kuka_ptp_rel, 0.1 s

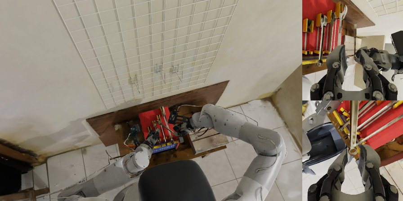R joints 8 -54 -45 -86 14 -32 30, 403 -85 258, -12 60 -79, 88 -30 -36, 20. L joints 81 -60 -34 -121 -24 43 27, 396 19 312, 78 -39 -50, 27 -52 81, 25. Camera 54 43 1481, 41 1 -91, 0 -100 -1

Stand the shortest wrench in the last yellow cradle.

R: PTP_REL {A1 1.66, A2 -1.48, A3 0.57, A4 -2.19, A5 5.42, A6 4.04, A7 3.27}
R: GRIP(0.0)
L: GRIP(25.1)
